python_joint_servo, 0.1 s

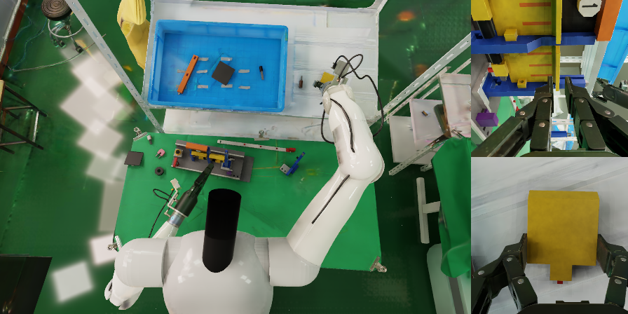R joints 145 -58 -134 49 -76 -48 130, 680 -439 306, 60 -21 -77, -38 -92 -4, 69. L joints -8 64 27 -72 -6 49 -4, 375 58 144, 85 -52 0, 0 0 100, 13. Camera 40 -42 1347, 30 -1 -95, -1 -100 1
right.servo_j([2.533, -1.017, -2.334, 0.861, -1.329, -0.843, 2.272])
right.gripper.move(0.069)
left.servo_j([-0.146, 1.120, 0.471, -1.248, -0.106, 0.853, -0.077])
left.gripper.move(0.013)

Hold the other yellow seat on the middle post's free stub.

right.servo_j([2.593, -1.015, -2.328, 0.863, -1.312, -0.903, 2.247])
right.gripper.move(0.029)
